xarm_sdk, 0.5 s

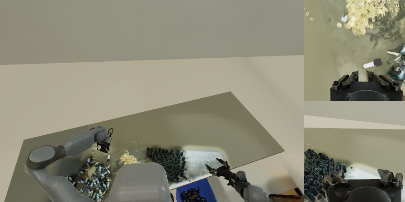R 290 -458 238, 75 31 -58, 37 -93 -1, 89. L 465 285 67, -1 0 -100, -95 30 1, 21. Camera -46 -69 1236, 67 -2 -75, -4 -100 -1
right.set_servo_cartesian([289.9, -457.8, 238.5, -178.8, -54.5, 20.9])
right.set_gripper_position(850)
left.set_servo_cartesian([464.5, 284.8, 66.6, 179.6, -0.2, -107.5])
left.set_gripper_position(203)

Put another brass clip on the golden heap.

left.set_servo_cartesian([504.9, 219.8, 56.5, 179.7, -0.2, -108.0])
left.set_gripper_position(207)
